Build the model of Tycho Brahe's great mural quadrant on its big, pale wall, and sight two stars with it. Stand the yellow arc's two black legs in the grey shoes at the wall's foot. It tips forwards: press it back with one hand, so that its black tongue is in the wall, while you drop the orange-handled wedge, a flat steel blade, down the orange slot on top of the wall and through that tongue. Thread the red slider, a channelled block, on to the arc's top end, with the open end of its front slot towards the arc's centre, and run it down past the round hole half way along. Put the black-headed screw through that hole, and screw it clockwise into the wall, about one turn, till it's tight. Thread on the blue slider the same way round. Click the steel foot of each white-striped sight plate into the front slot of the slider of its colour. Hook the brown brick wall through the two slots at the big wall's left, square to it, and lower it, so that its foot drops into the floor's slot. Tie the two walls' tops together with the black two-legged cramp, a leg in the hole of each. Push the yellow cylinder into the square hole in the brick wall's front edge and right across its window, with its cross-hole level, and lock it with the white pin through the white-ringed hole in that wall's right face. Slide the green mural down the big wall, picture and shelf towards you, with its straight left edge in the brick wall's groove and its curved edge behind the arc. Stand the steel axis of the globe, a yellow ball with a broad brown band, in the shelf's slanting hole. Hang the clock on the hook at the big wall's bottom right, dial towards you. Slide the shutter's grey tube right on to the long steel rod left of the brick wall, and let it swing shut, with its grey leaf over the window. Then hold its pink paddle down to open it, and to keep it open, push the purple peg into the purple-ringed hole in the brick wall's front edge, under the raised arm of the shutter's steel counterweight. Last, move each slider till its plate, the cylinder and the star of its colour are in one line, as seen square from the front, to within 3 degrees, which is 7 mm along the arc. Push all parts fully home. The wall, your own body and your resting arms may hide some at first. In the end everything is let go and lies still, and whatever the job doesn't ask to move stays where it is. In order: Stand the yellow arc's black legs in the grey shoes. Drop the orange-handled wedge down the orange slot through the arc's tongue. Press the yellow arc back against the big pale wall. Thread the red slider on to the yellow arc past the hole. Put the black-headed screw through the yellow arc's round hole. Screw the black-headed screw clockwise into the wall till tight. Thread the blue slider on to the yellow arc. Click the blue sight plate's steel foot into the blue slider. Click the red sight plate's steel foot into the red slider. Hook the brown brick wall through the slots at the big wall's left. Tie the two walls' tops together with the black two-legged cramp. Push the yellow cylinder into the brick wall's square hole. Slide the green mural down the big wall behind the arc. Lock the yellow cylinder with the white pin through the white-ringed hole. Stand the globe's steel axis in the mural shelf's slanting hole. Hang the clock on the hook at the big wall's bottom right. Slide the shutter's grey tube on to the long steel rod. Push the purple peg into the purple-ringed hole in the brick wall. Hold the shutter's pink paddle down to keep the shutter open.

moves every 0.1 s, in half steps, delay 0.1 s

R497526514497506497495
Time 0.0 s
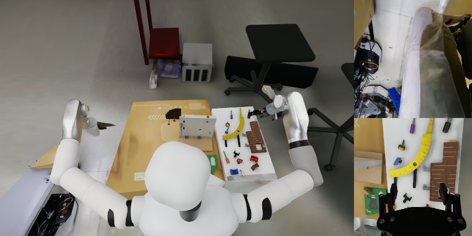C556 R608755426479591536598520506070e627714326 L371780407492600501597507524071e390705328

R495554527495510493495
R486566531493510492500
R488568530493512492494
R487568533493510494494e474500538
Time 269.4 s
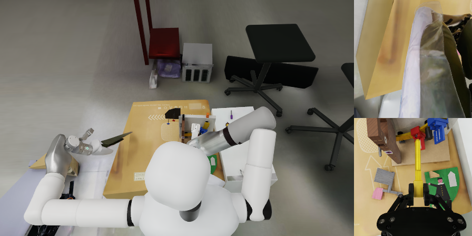C556 R518770386506580560599502487015e573666355 L400788383547586521583449523071e379706293

R454514492505490496490
R464510494503492497490
R473506497504494499490e480518510
R480504497e486516509
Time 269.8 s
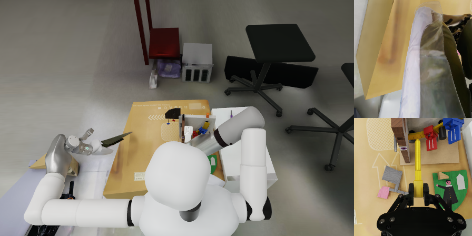C556 R511772385504578563600500493015e565668357 L400788383547586521583449523071e379706293

R482502496
R482500498
R485500499
R487500499
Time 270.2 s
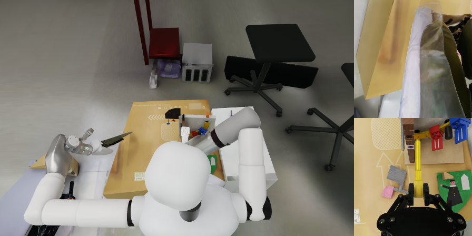C556 R507773385504578563600501493015e563670358 L400788383547586521583449523071e379706293

R487500500
R487502500
R491502499
R495500498
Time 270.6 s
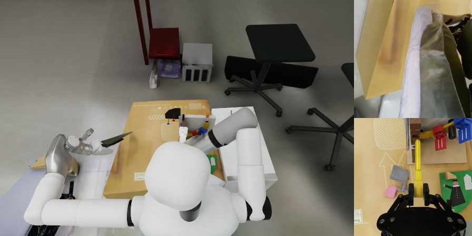C556 R505773385504578563600501493015e561670358 L400788383547586521583449523071e379706293

hold
hold
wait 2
R501498502499496498490
R500496504499494496490
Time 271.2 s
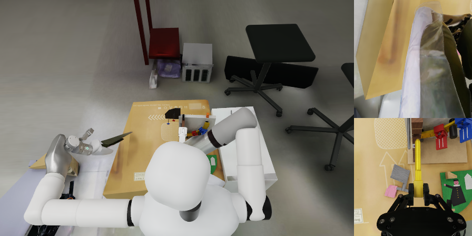C556 R505773385504578562600500494015e561670358 L400788383547586521583449523071e379706293

R501496508
R500496511
R501496515
R501498515e515510505
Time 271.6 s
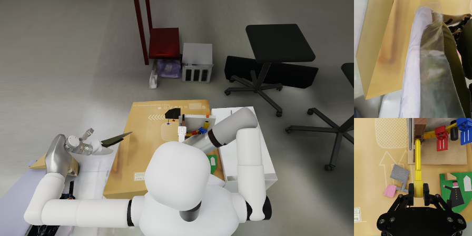C556 R505772386503578562600499496015e561670358 L400788383547586521583449523071e379706293

R504498509e515510505
R503502507
R502500512
R501500508
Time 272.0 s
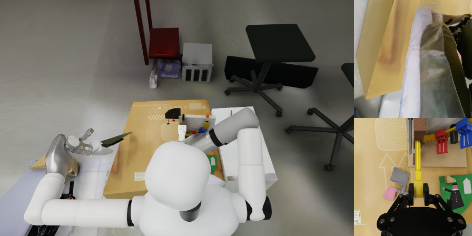C556 R505772388503578562600499496015e563672359 L400788383547586521583449523071e379706293

R500500506
R502500506
R502500506
R501500504
R501500504
R501500504
R501500504
R501500504
R501500504
R501500504
R501500504
R501500504
hold
R501498502506502500490
R499498498513502500490
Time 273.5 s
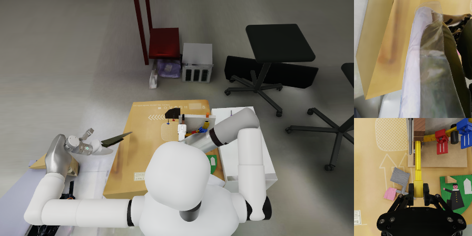C556 R505772388504578563600499495016e562672359 L400788383547586521583449523071e379706293

R497500493516500498490
R498500490516498498490
R500502496507498497490
R501502502
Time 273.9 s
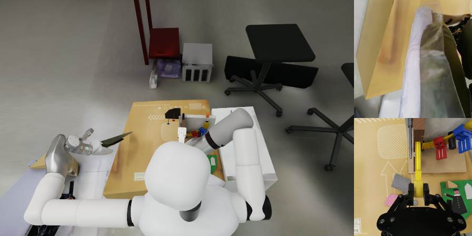C556 R504772388504571570600499495016e558672359 L400788383547586521583449523071e379706293

R501500508
R502500510
R503498507
R501498504
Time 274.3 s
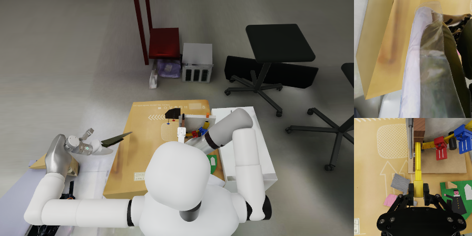C556 R504772389505571570600499495016e558672359 L400788383547586521583449523071e379706293

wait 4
R501498502498500501490
R501496502496500501490
R501496502
R498494501
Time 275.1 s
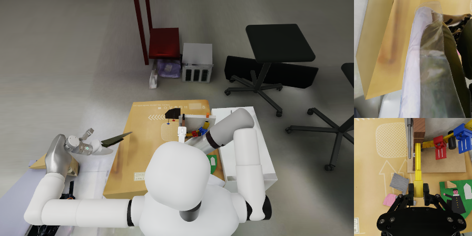C556 R505773389505573568600499494016e559672359 L400788383547586521583449523071e379706293

R498496501
R498496501
R498496501
R498496501
R498496501
R498496501
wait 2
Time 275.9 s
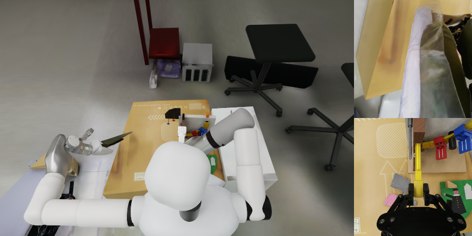C556 R505772389504573569600499494016e559672359 L400788383547586521583449523071e379706293

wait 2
R500500513
R501500525
R503500535
R504500539
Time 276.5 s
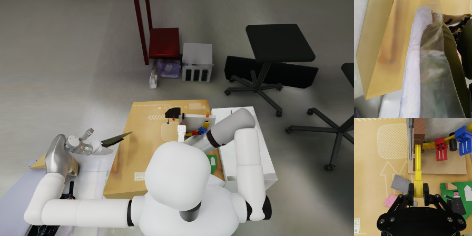C556 R504772392503573568600499496015e560672359 L400788383547586521583449523071e379706293

R508500540
R511500541
R513502536
R516504530
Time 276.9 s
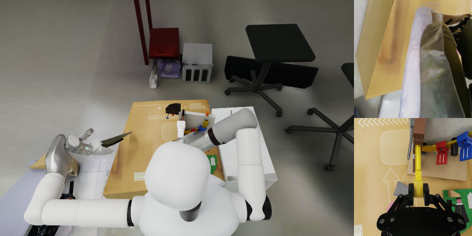C556 R503771398502573569600501496016e562673359 L400788383547586521583449523071e379706293

R516506526
R517506523
R519508523
R519508523e513514506
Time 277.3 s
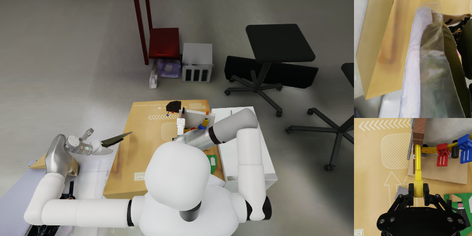C556 R502771400502573569600501497015e563674360 L400788383547586521583449523071e379706293

R519508523
R518508519
R516508520
R516508520
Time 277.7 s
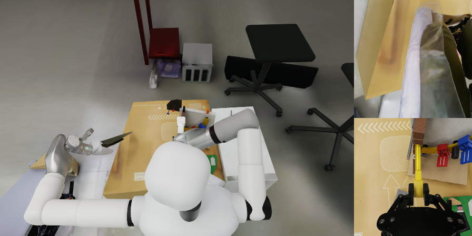C556 R503771403502573569600501496015e564675360 L400788383547586521583449523071e379706293

R517506517
R518506513
R517506511
R517506511
